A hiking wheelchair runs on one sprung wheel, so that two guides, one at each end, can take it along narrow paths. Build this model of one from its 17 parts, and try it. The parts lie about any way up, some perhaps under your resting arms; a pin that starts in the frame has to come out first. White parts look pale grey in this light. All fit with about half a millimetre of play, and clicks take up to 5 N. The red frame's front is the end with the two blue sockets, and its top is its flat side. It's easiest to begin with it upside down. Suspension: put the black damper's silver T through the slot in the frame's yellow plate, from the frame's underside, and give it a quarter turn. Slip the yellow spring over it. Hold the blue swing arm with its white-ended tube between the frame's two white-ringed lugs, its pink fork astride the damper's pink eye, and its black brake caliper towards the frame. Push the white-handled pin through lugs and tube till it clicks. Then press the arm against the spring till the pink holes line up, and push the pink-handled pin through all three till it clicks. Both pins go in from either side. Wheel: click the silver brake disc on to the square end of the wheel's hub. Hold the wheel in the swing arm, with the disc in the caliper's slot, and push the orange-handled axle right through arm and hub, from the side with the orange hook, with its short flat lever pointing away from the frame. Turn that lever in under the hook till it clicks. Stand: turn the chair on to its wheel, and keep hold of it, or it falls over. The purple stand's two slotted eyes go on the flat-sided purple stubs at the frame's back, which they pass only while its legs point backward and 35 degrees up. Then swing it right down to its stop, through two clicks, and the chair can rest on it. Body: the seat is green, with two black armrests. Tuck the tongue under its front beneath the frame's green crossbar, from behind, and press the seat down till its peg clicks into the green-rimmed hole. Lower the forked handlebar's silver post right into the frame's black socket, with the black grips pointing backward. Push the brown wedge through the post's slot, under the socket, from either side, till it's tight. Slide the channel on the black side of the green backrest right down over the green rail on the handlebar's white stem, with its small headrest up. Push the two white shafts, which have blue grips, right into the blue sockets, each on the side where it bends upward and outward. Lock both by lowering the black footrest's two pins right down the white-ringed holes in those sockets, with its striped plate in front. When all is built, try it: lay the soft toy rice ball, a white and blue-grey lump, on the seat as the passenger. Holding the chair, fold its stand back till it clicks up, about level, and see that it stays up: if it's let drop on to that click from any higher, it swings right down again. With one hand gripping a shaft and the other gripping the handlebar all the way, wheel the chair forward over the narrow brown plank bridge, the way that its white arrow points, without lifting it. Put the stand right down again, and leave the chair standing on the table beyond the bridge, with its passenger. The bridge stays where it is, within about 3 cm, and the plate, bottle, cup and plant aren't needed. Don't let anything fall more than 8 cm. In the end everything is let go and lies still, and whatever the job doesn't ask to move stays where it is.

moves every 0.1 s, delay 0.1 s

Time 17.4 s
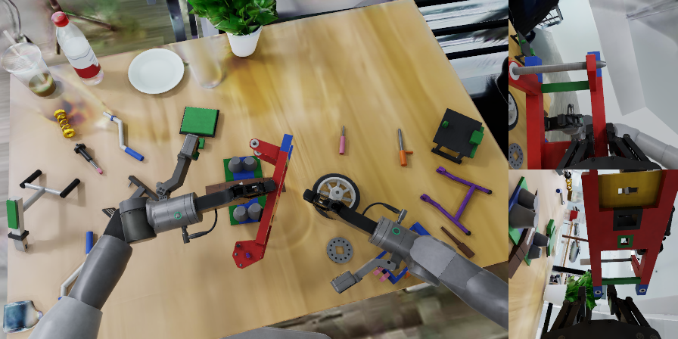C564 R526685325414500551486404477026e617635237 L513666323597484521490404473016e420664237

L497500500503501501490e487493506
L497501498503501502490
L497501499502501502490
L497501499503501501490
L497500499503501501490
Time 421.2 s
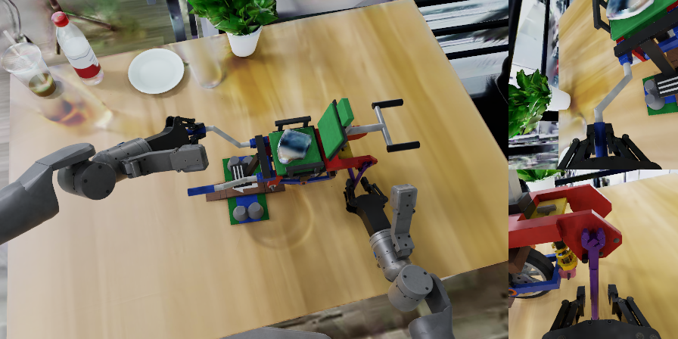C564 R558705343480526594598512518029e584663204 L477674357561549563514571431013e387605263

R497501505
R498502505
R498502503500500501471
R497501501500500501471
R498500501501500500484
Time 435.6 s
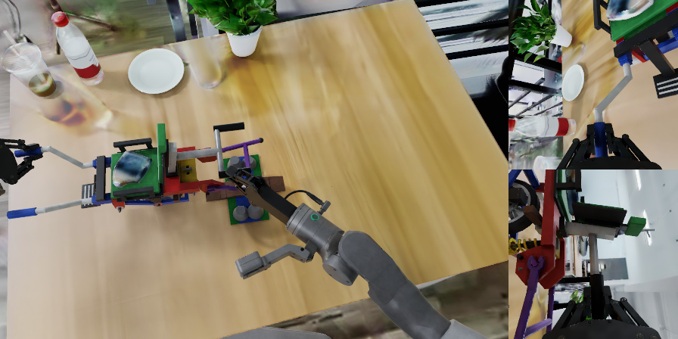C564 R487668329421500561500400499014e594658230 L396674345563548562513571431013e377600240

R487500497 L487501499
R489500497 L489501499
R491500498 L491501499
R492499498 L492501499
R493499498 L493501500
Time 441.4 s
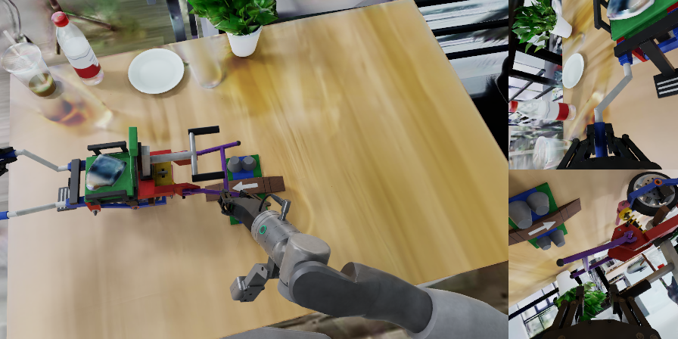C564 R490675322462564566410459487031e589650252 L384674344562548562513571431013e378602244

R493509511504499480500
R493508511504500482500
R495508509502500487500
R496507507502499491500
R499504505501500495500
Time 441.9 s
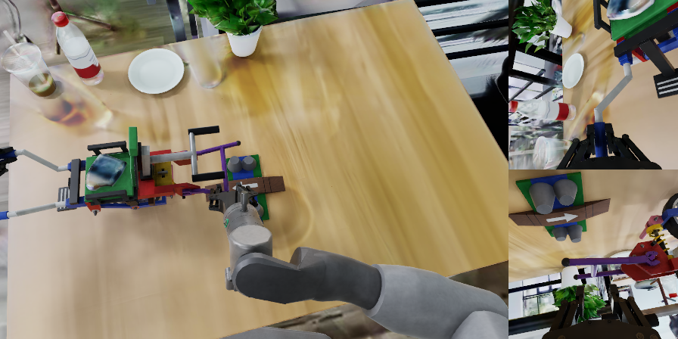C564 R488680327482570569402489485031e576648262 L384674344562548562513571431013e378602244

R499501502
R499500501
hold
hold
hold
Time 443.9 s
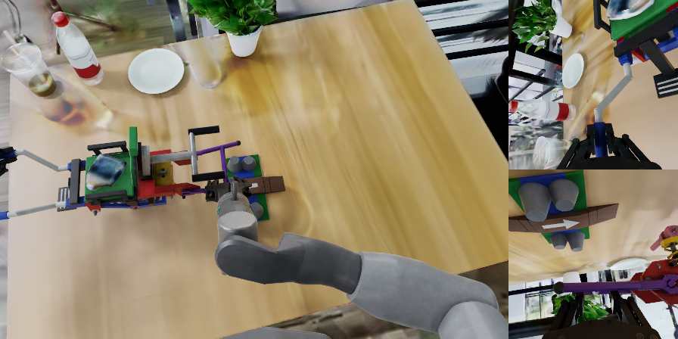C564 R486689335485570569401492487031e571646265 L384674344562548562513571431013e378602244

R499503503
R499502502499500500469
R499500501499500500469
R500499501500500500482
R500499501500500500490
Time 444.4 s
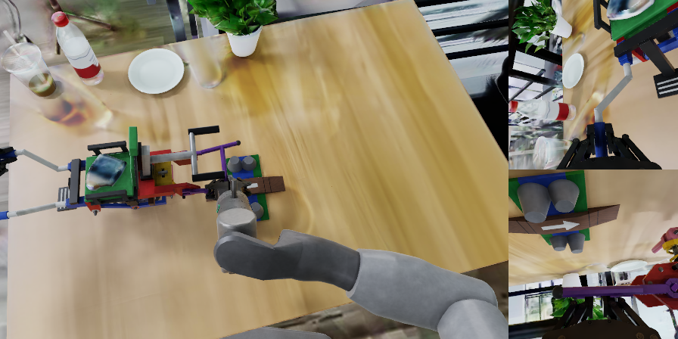C564 R486690336485571569401492487010e571645266 L384674344562548562513571431013e378602244

R500499501500500500490
R500499501500500500490
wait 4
R499504501500499506490
R499508501500499511490
R499512499498500517490
R497515498496500521490
R496516498496500522490
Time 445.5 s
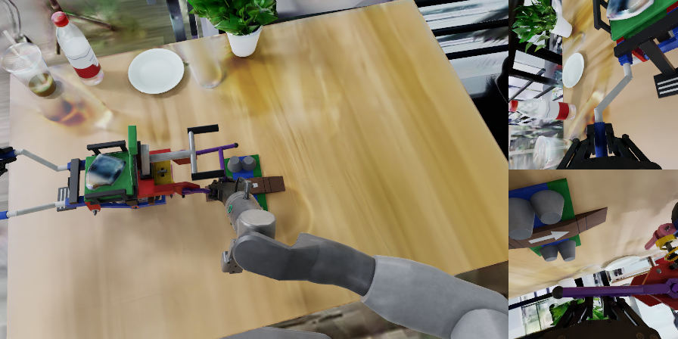C564 R484693336471568568405473486010e577648261 L384674344562548562514571431013e378602244

R495515497496500522490
R494515497495500522490
R493515497495500522490
R491514497496500522490
R490514496496500522490
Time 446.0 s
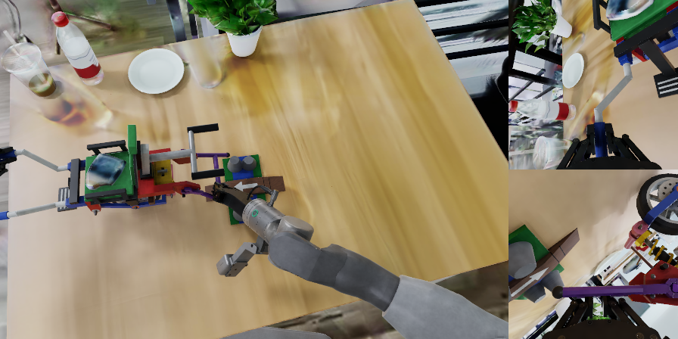C564 R481699336447556564422439488010e584653252 L384674344562548562513571431013e378602244

R490512496496500520490
R491510496496501518490
R492507497497501513490
R495506498498500509490
R497503499499500504490
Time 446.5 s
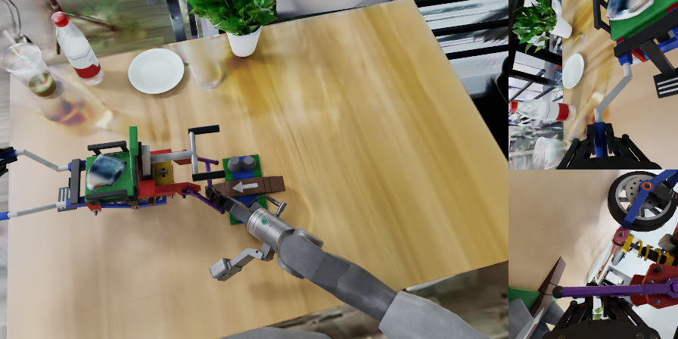C564 R475704335430536562448415491010e582657245 L384674344563548562513571431013e378602244

R499502499
hold
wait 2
R500500499500500500514
R500500499500500500511
R500500499500500500509
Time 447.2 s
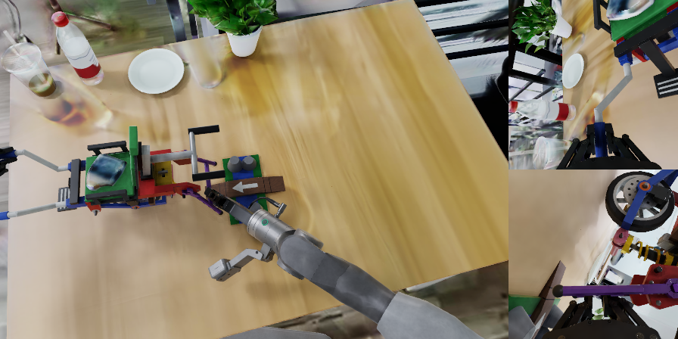C564 R475705335430535562450414492016e581658245 L384674344562548562513571431013e378602244

hold
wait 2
R504498498
R509496496
R516494492
R521491490
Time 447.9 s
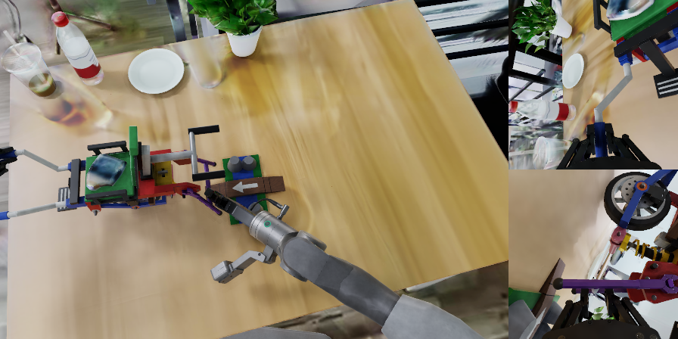C564 R477703333429535562450414492020e584658243 L384674344562548562513571431013e378602244

R521490490
R519491491
R510495494
R504499498
hold
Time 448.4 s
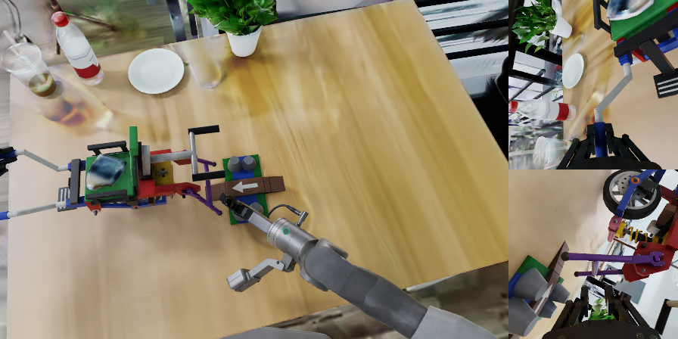C564 R484700329430535562450414492020e592656239 L384674344562548562513571431013e378602244

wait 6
R500500500495502504506
R499500500490505508506
R498498499485509511500
R497497497481511514500
R495493495480512516500
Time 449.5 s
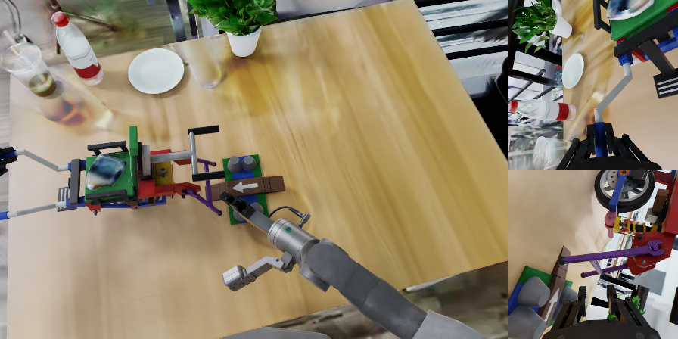C564 R485699328431537562462408512025e590658236 L384674344562548562513571431013e378602244

R495493494479513516500
R493491493478513517500
R493491493478513517500
R493490492478513517500
R492490491478513517500
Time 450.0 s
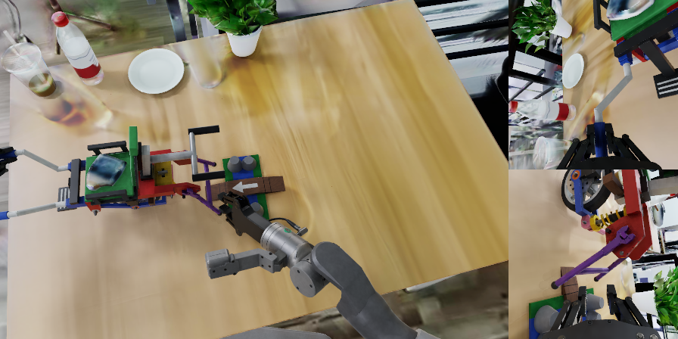C564 R482696325434540563499415553025e584663227 L384674344562548562513571431013e378602244

R493490492478514517500
R493491493478514517500
R494492493478513517500
R494493494478513517500
R496495496480512516500
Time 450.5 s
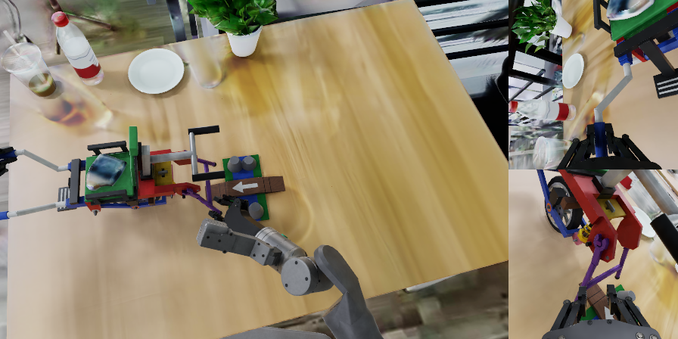C564 R479692322436545562539449577025e573667218 L384674344562548562513571431013e378602244

R497496497482510514500
R499498499487508510500e491501496
R498498500491506507500e497500500
R499500499496502503500
R499498500
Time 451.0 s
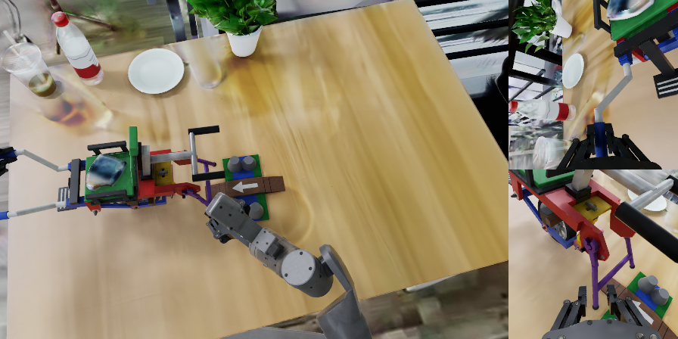C564 R478691321436547561558478579025e566668214 L384674344562548562513571431013e378602244

hold
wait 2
R492504506
R487508510
R487508510
R490507508e500499516
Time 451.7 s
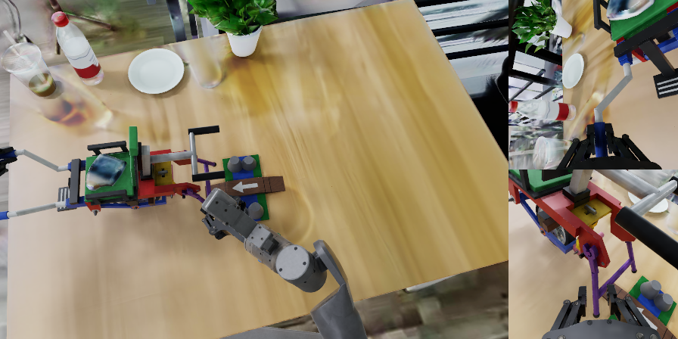C564 R476692323435546561558479578025e564668216 L384674344562548562513571431013e378602244

R491506507e504499517
R493507506
R494506504
R494503503
R494503503e503498511
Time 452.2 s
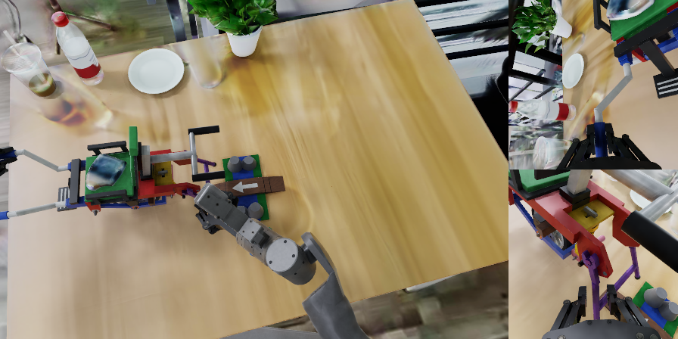C564 R472695327435546561558479578025e564668222 L384674344562548562513571431013e378602244

R495503503e505498513
R497505503
R497504503
R497502502500500499474
R498500500500500499474
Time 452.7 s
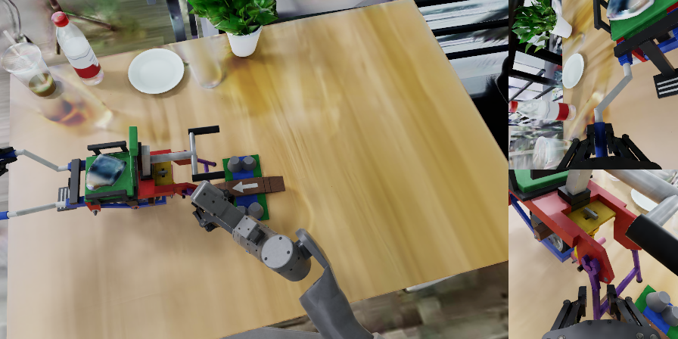C564 R471696328435546561558479578020e564667225 L384674344562548562513571431013e378602244

R499501500500500499486
R499501500500500500490
R499501500500500500490
R499501500500500500490e503499504
Re503499504
hold
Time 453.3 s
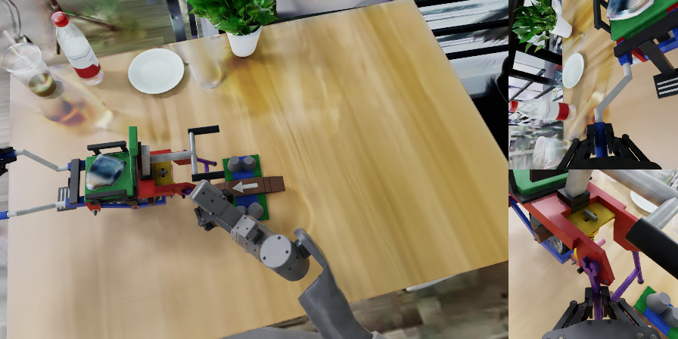C564 R470696328436546561559479578010e564667226 L384674344562548562513571431013e378602244

hold
hold
R498501499499500504490
R496501498499500509490
R495502498498500515490
R493502498496500518490e501501496
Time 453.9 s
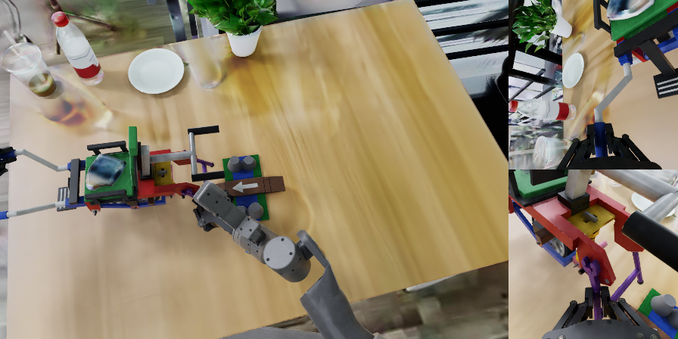C564 R469696328431540560560485578010e565667225 L384674344562548562513571431013e378602244

R493502499496500519490e500500499
R493502499497500519490
R493502498496500519490
R493501498496500519490
R493501499496500517490e494499507
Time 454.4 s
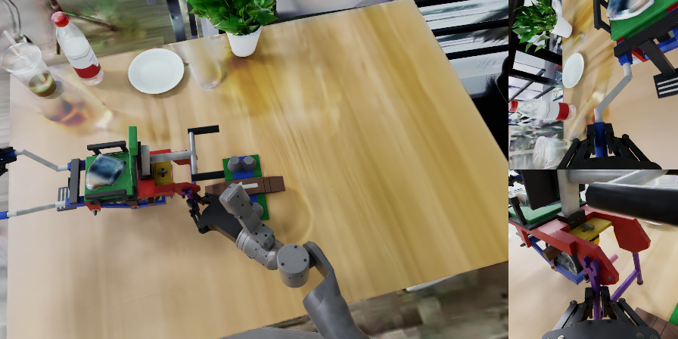C564 R466696328421516559561511579010e562668224 L384674344562548562514571431013e378602244

R493501499497500515490e496499510
R495500499499499510490
R496500499498500508490
R497500499499500504490
R497499499e502499504
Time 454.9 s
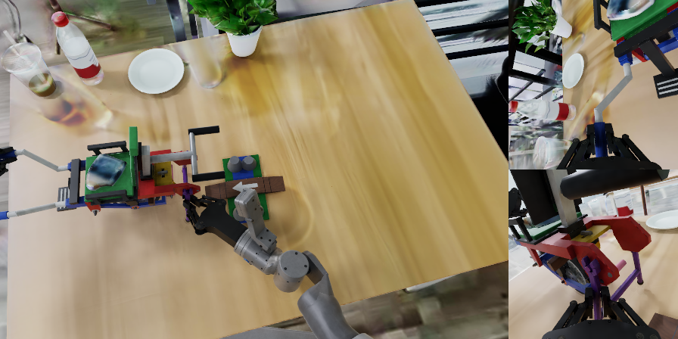C564 R464696327419501559557526578010e560667226 L384674344562548562513571431013e378602244

R498498499e503499504
R498499499
R498499499
R498499499
R498499499
R498499499
R498499499
R499499499
R499499499
R499499499
hold
R499499499500499500517
R499499499500499500517
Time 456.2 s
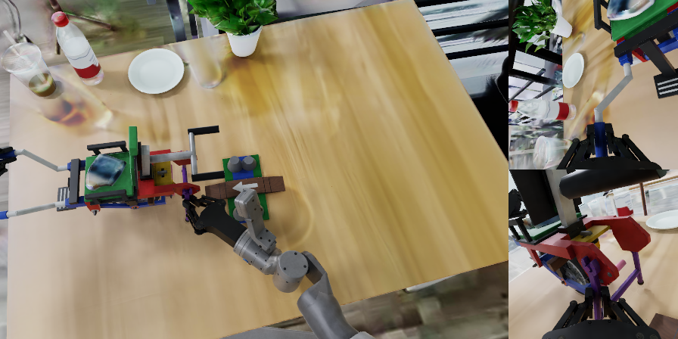C564 R464696327419501559557527578012e560667227 L384674344562548562514571431013e378602244

R499499500500500500513
R501500502
R502500502
R502500502
R502500502
R508502498
R514503493
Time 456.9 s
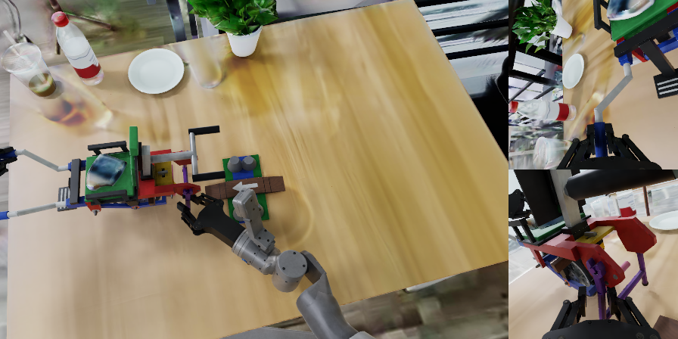C564 R463695327418501558556527578026e561667226 L384674344563548562513571431013e378602244

R525508486
R531509481
R532509482e529499483
R529507483e527498486
R517505490
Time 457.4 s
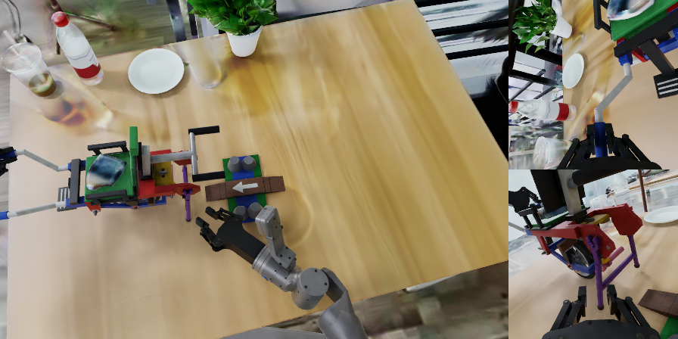C564 R474698318419500558556527578026e569667219 L384674344562548562513571431013e378602244

R507503497
R502500501
R503501501
R503501501
R503501501
R503501501
R503501501
R502501501
R502501501
hold
L502498500499501502490
L503495500499500503490
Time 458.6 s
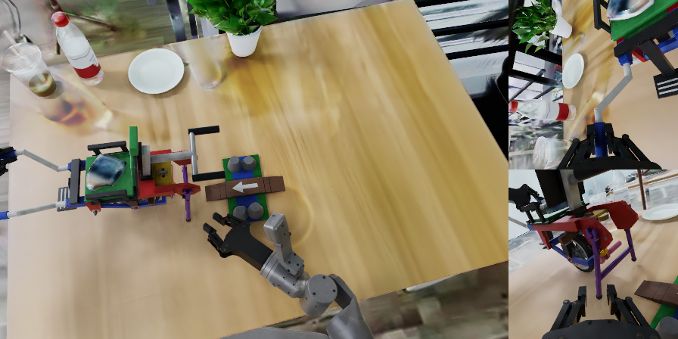C564 R477699316419501558556527578026e573667217 L384674344562548562513571431013e378602243

L504493500500500503490
L504493500500500503490
L505492500500500503490
L504492500500500503490
L504492500500500503490
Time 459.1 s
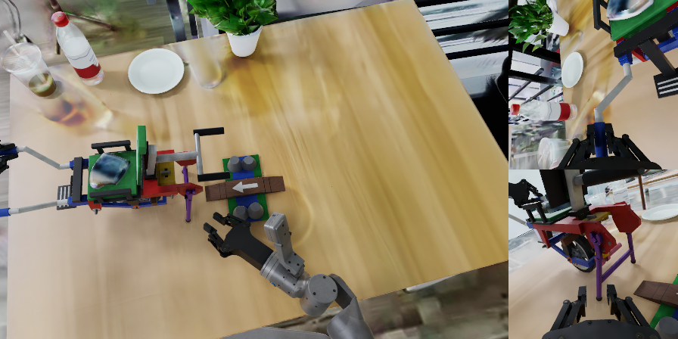C564 R477699316419501558557527578026e573667217 L386671344559552561509571431013e377600239

L504492500500500503490
L503494500500500502532
L500497500500500501532
L499499499500500500525
L499499499500500500507
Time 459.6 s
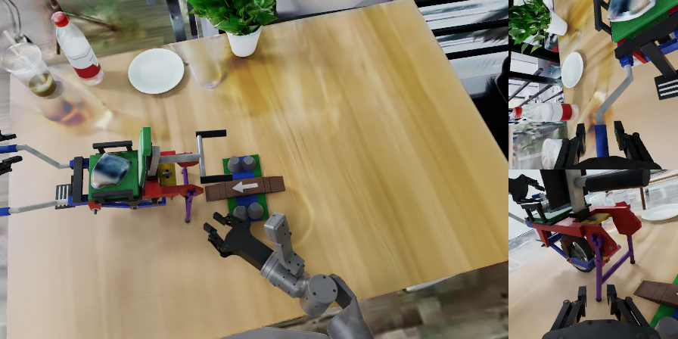C564 R477699316419501558557527578026e573667217 L388669345557555561506571430040e377599236

hold
hold
L498499500
L498499500
hold
hold
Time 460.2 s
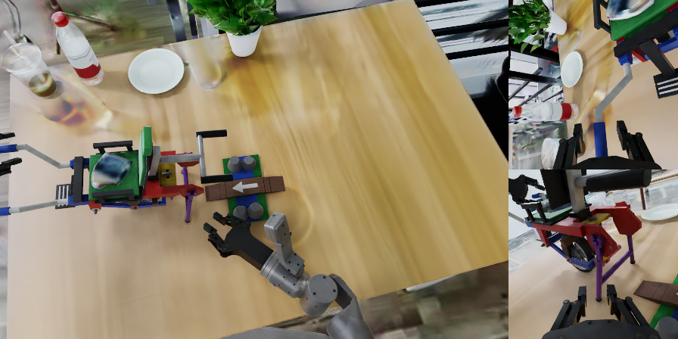C564 R477699316419501558557527578026e573667217 L387669344557555561506571430044e377599235

hold
R501496499 L496496495
R502491497 L492492491
R503485496 L485484484
R504483496 L481479479
R504484496 L480479480
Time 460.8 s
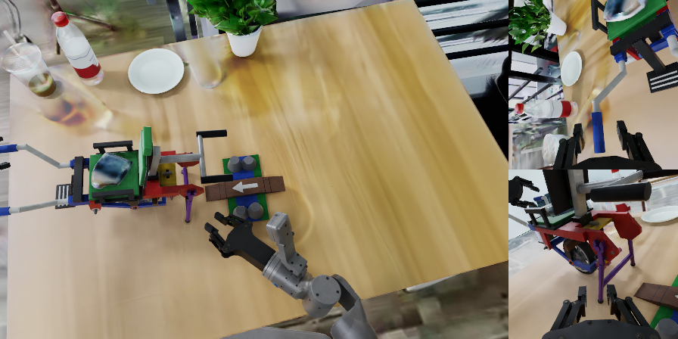C564 R478695315419501559557527578026e575667215 L383665339558555560506571430044e376599232

R503486496 L482482482
R501492497 L489489490
R500496499 L495496498
hold
hold
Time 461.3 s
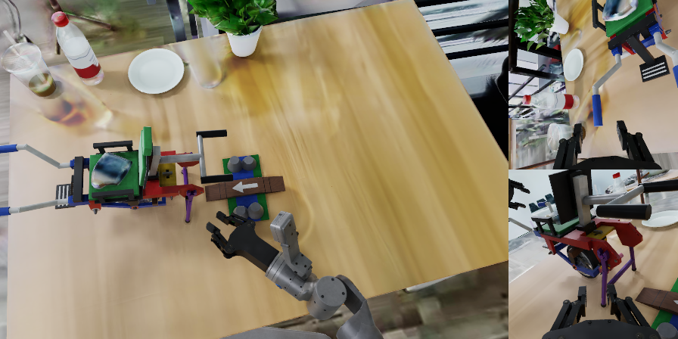C564 R479691314419501559557527578026e578666213 L377659334557555561506571430044e376598226

hold
hold
hold
hold
hold
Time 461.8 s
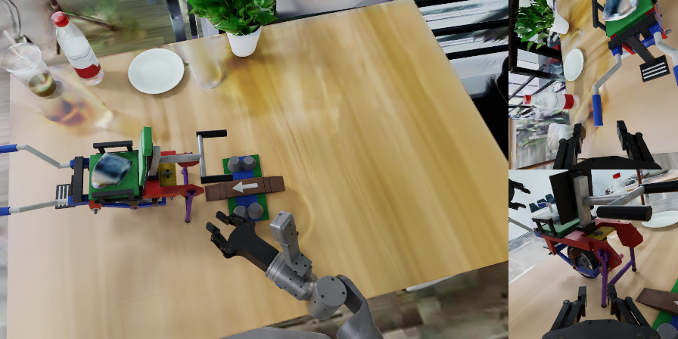C564 R479691314419501559557527578026e578666213 L377659334557555561506571430044e376598226

hold
hold
hold
hold
hold
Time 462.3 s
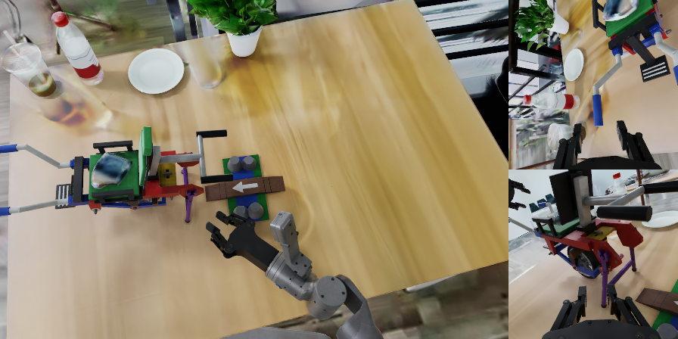C564 R479691314419501559557527578026e578666213 L377659334557555561506571430044e376598226

done
